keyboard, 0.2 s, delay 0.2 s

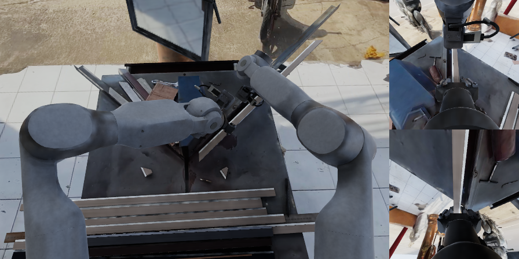R 292 816 643, 38 83 40, -72 0 69, 28. L 133 811 477, 39 84 38, 71 0 -71, 28. Camera 875, 0 87 49, 100 0 0

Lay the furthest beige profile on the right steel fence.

R> d1 f1 w5 q1 x7 L> d3 w4 x8
